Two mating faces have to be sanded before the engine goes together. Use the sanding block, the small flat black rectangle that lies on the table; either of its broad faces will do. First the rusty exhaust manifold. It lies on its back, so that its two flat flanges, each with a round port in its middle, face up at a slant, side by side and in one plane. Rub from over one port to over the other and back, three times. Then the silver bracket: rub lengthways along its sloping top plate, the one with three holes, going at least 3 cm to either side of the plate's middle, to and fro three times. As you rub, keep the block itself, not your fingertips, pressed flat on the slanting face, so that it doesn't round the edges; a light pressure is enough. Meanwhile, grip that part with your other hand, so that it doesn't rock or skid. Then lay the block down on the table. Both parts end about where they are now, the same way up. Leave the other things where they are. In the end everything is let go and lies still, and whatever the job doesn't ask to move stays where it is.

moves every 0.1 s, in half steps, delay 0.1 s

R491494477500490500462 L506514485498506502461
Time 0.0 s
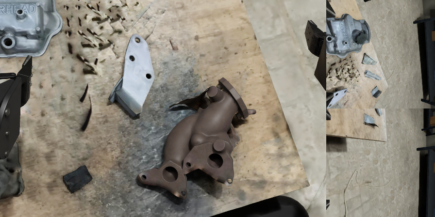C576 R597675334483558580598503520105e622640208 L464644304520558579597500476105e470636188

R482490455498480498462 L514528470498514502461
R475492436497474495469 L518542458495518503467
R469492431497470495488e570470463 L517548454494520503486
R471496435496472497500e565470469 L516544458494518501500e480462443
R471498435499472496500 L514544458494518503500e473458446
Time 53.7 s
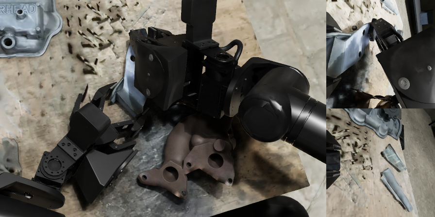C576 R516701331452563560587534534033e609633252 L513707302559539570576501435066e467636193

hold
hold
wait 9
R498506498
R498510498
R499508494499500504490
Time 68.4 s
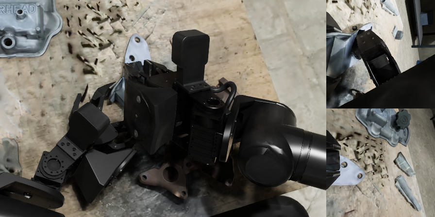C576 R514698314457565562590531530032e614633250 L512707302559539571577501436066e467636193

R504504517
R504504517
R504504517
R504504517
R504504517
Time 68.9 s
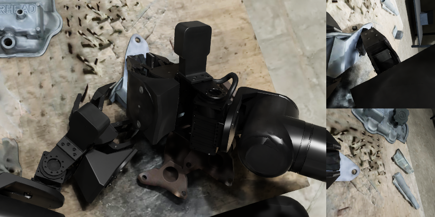C576 R515699318457565562591530530033e614632252 L513707302559539571577501436065e467636193

R504504515
R504504515
R504504517e498492514
R504504517e498492516
R504504517
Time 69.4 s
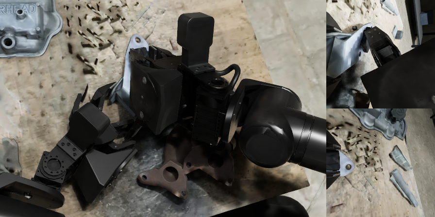C576 R517700322458566562591530529033e613631254 L513707302559539571577501436065e467636193

R502504514
R500504514
R500502514
R502504514
R504504515
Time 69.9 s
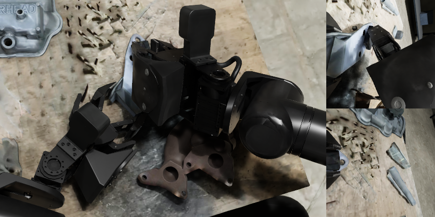C576 R517701326457565563591530530033e613630256 L513707302559539571577501436065e467636193

R504504515
R503502510
R501502510
R501502510499500504490
R501502510497500508490
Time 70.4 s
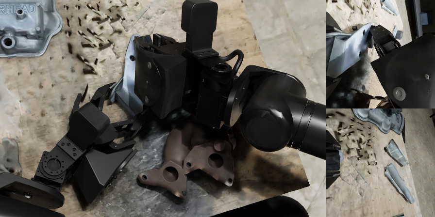C576 R518702329457565562590531530033e612630257 L513707302559539571577501436065e467636193

R503504508497500508490
R503500506
R504496503
R502496500
hold
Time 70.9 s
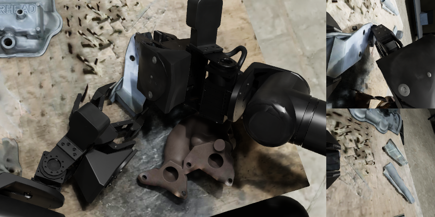C576 R519701330455564562589534530033e612630257 L513707302559539571577501436065e467636193

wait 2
R498504500500500498490
R496506499501500494490
R495504495500500498490
R489498490499498506490
R492498485499500506490
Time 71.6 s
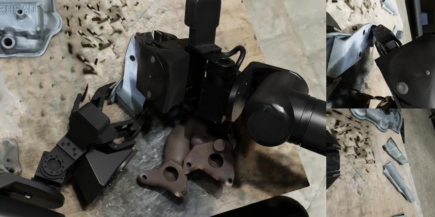C576 R519702330456565562590533529033e612630257 L513707302559539571577501436065e467636193

R493498479497500504490
R491496475
R492496473
R492498473
R492498473
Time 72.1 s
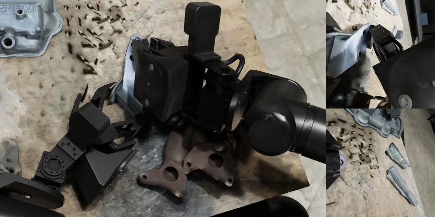C576 R517700325454565561589536529033e613631255 L513707302559539571576501436065e467636193

R492496471
R490496470
R490498472
R492498473
R492498471
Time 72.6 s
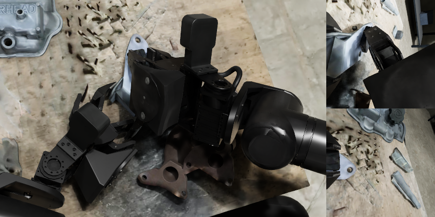C576 R515699320454565561589536529033e614632253 L513707302559539571576501436065e467636193

R492496471
R490496470
R490496472
R492496473
R492498473
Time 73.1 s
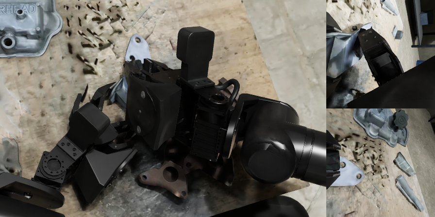C576 R513698313454565561589536529033e615633251 L513707302559539571576501436065e467636193

R492498473
R491498475500500498490
R493498477503498494490
R493498481503498492490
R493498489
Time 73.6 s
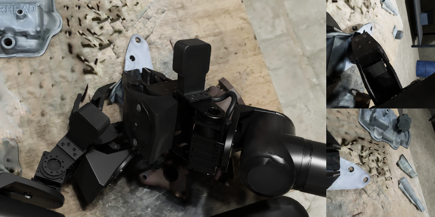C576 R513697309457565562590532529033e615634249 L513707302559539571576501436065e467636193

R492500497501498496490
R495502503
R497502508
R501504510
R504506513
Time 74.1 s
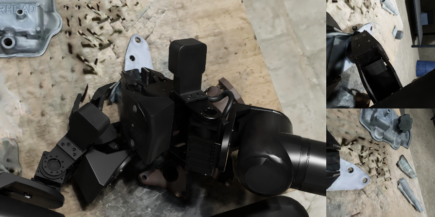C576 R513697310457566562590531530033e615633250 L513707302559539571577501436065e467636193

R506506517
R506506517
R506506517
R502504516
R502502516
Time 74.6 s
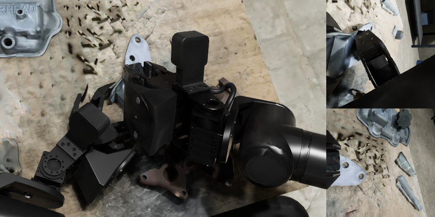C576 R514698313457566562591530530033e615633251 L513707302559539571577501436065e467636193

R502502516
R502504516
R502504516
R504504517
R504504517
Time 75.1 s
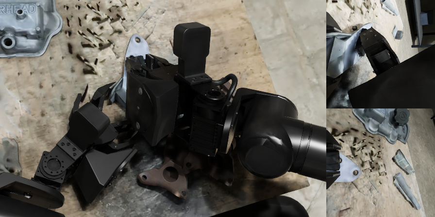C576 R515699318457566562590530530033e614632253 L513707302559539571577501436065e467636193

R504504517
R502502516
R502502516e496492516
R502502516
R502502514
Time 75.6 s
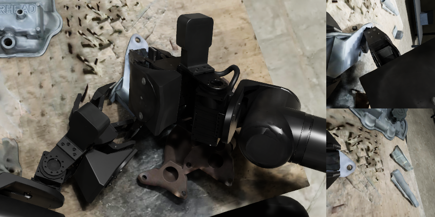C576 R516700321458566562591530529033e613631255 L513707302559539571577501436065e467636193

R502504514
R500504514
R500502514
R502502516
R502502516
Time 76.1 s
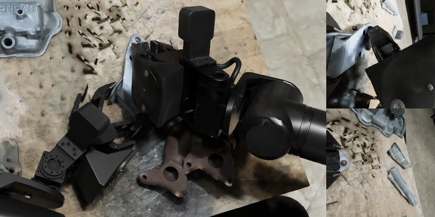C576 R517701325458566562591530530033e613630257 L513707302559539571577501436065e467636193

R502502516
R502502514
R501502510
R499502510
R498500512
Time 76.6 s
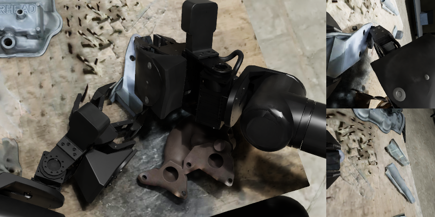C576 R518702328458566562591530530033e612629258 L513707302559539571577501436065e467636193

R501502510500500502490
R501502508
R499498504
R499494504
R500494502
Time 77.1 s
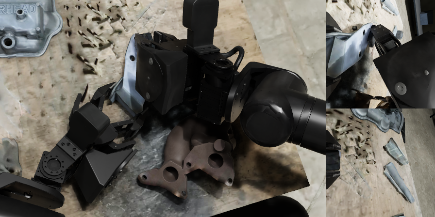C576 R519702330457566562590531530033e612629258 L513707302559539571577501436065e467636193

R500496502
hold
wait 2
R498504500
R496506499
R495504495499500506490
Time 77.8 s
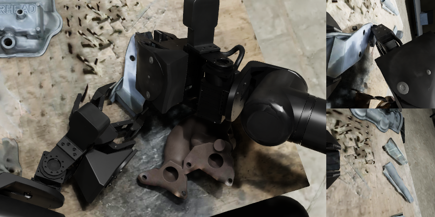C576 R519702330457566562590531529033e612629258 L513707302559539571576501436065e467636193

R493498491499500510490
R496498485497500508490
R495498479
R491496477
R491496475
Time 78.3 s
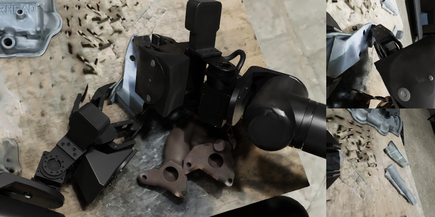C576 R517701327454565561589536529033e613630256 L513707302559539571576501436065e467636193

R492496473
R492496471
R492496473
R492496473
R492496473
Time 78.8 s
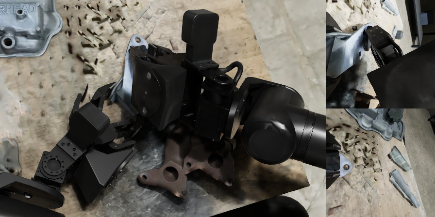C576 R516700321454565561589536529033e614631254 L513707302559539571576501436065e467636193

R492496473
R492498473
R492498473
R492496473
R492496473
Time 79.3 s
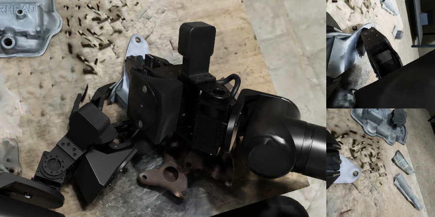C576 R514698316454564561589536529033e615632253 L513707302559539571576501436065e467636193

R492496473
R492496471
R492496473
R491498475500500498490
R495498481503500494490
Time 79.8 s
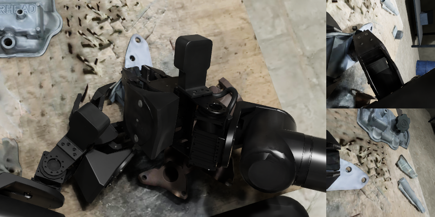C576 R513697310455565562589535528033e616633251 L513707302559539570576501436065e467636193

R492496483503498492490
R491496489
R492498497
R497502506500498498490
R499502508
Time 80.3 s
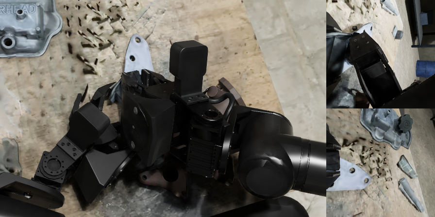C576 R513697309457566562590531530033e615633251 L513707302559539570576501436065e467636193

R500502512
R502504514
R504504517
R504504515
R502502514
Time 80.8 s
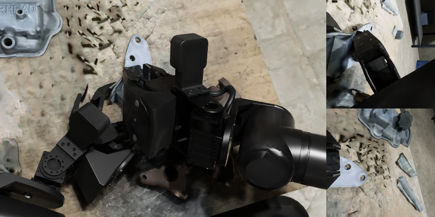C576 R514698312457566562591530530033e615632252 L513707302559539571577501436065e467636193

R502502516
R502502516
R500502516
R500502516
R500502516
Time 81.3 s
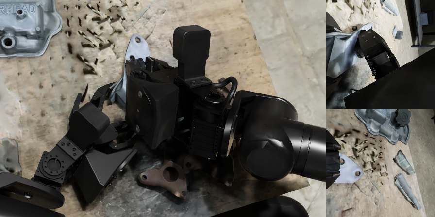C576 R515699316457566562590530530033e614631254 L513707302559539571577501436065e467636193

R502502516
R502502514
R502502514
R500502514
R500502516
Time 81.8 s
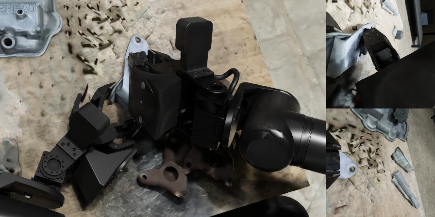C576 R516700320458566562591530530033e614631255 L513707302559539571577501436065e467636193

R502502516
R502502516
R502502516
R500502514
R502502514
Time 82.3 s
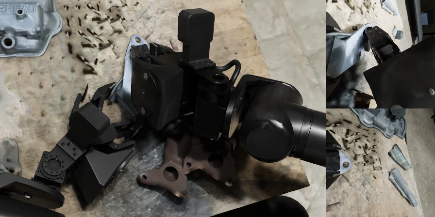C576 R517701324458566562591530530033e613630256 L513707302559539571577501436065e467636193

R500502514
R502502516
R502502516
R502502516
R499500510
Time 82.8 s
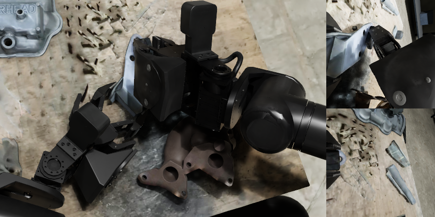C576 R518702328458566562591530530033e612629257 L513707302559539571577501436065e467636193

R497500508
R499502510
R499502510500500502490
R501502508
R496500501
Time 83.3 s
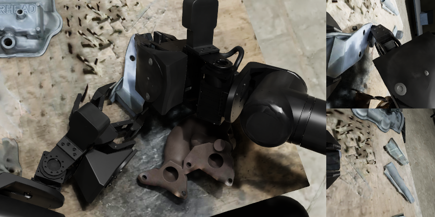C576 R519702330457566562590531530033e612629258 L513707302559539571577501436065e467636193

R496498497
R496498497
R496498497
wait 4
R506488501 L500500500500500500527
R516476504502496500490 L500500500500500500527
R536468515507482495490 L500500500500500500524
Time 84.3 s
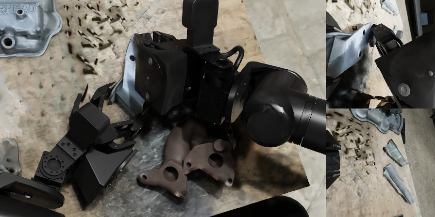C576 R519700329456566562590531531033e615627259 L513707302559539570576501435083e466636192

R551468525510470489490 L498502500500498500509
R562476531514466486490 L493496491
R564482531514466486490 L486492482
R565494527512466486490 L475484474
R567498528512466486490 L468478471
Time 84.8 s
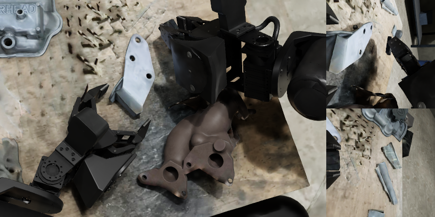C576 R531695334447565554581520555033e626620265 L512705300559539571577501436091e465635190

R567506528514466486490 L470472470
R569514530514466484490 L472470470
R565522527512468484490 L475466474
R555524524510472485490 L479468479
R540520518507480491490e500498500 L486476486
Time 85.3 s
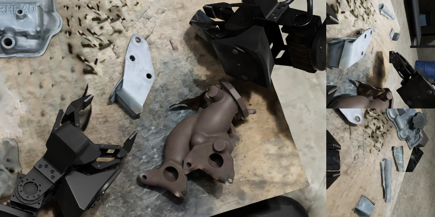C576 R545698339439566544561505579033e633613269 L505698293559539571577501436091e460630182

R529522512505486493490e494506497 L487480490
R521524509505488495490 L489482492
R517524506505490495490 L491484493
R512518504503492496490 L493490495
R506516501 L492492497
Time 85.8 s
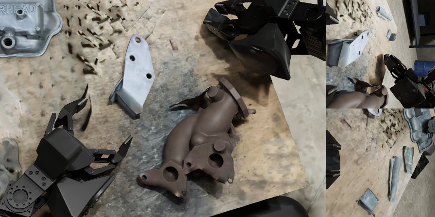C576 R552703342438568539551497586033e631613269 L504693290559539571577501436091e457626178

R502516500 L494494499
R500516498 L494494497
R501516496 L494494497
R500512498 L494496499
R500512498 L496498499
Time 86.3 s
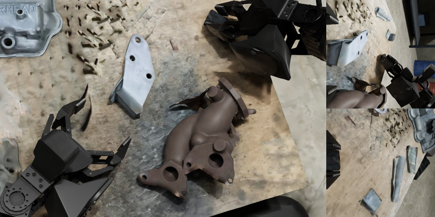C576 R553706343438568539551497586033e629614269 L503691290559539571577501436091e457625177

R498510498 L496502499
R499510496 L496502499
R499508496 L496502501
R499506496 L496502501
R499504496 L496502501
